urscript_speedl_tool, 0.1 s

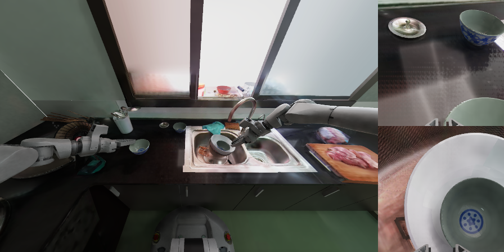R 308 553 498, -43 88 22, 52 3 86, 17. L -343 478 452, 48 57 67, 87 -20 -46, 4. Base. Camera 615, 0 62 78, 100 0 0

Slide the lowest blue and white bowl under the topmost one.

speedl(in_tool([-0.003, 0.006, 0.021, 0.00, 0.00, 0.00]), a=5) # right
rq_move(214) # right
speedl(in_tool([0.000, 0.000, 0.000, 0.00, 0.00, 0.00]), a=5) # left
rq_move(255) # left
set_base([0.000, 0.000, 0.00])
